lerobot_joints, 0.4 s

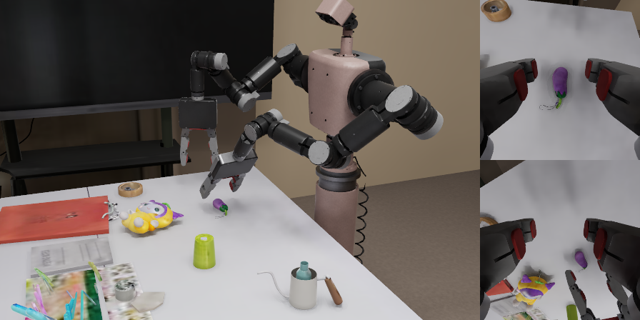R joints -35 93 -127 82 34 -128 -20, 432 -341 122, -1 -4 -100, -91 41 -1, 106. L joints -129 -117 151 -59 -36 60 19, 411 -166 68, 7 -67 -74, -99 -10 0, 106. Camera 995 1675 895, -32 -88 -34, -94 34 0
{"right_j1.pos": -35.4, "right_j2.pos": 93.0, "right_j3.pos": -127.2, "right_j4.pos": 82.3, "right_j5.pos": 33.8, "right_j6.pos": -127.9, "right_j7.pos": -20.3, "right_grip.pos": 100, "left_j1.pos": -128.5, "left_j2.pos": -116.8, "left_j3.pos": 150.5, "left_j4.pos": -59.0, "left_j5.pos": -36.4, "left_j6.pos": 59.9, "left_j7.pos": 19.2, "left_grip.pos": 100}

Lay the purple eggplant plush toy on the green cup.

{"right_j1.pos": -35.4, "right_j2.pos": 93.0, "right_j3.pos": -127.2, "right_j4.pos": 82.3, "right_j5.pos": 33.8, "right_j6.pos": -127.9, "right_j7.pos": -20.3, "right_grip.pos": 100, "left_j1.pos": -126.5, "left_j2.pos": -115.8, "left_j3.pos": 151.0, "left_j4.pos": -59.0, "left_j5.pos": -35.8, "left_j6.pos": 58.4, "left_j7.pos": 20.1, "left_grip.pos": 68}
